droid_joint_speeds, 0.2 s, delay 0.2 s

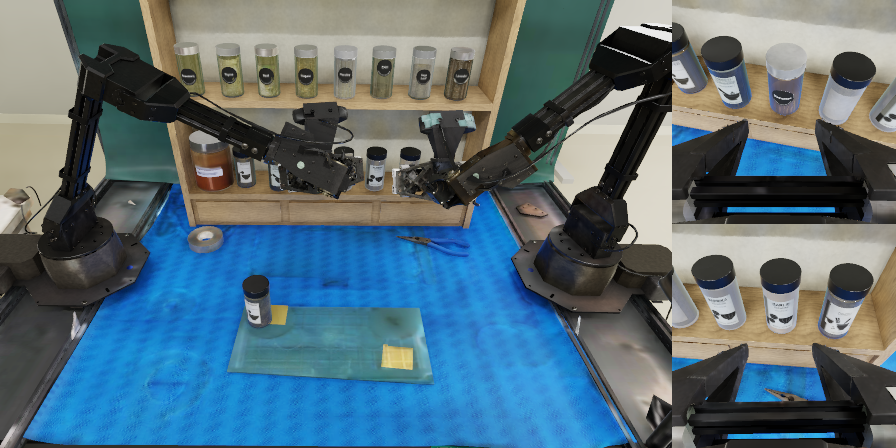R joints 12 -2 43 -66 78 129, 129 -175 171, 90 9 -43, 10 -99 1, 53. L joints -6 27 -4 59 93 -120, 132 36 178, 88 17 -44, 20 -98 2, 53. Camera -621 5 603, 81 -1 -59, 0 -100 2

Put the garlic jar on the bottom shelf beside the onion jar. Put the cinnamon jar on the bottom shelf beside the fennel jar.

[0.10, -0.01, -0.02, 0.07, 0.09, 0.00, 0.13, -0.06, 0.03, -0.07, -0.03, 0.07, 0.00, 0.13]
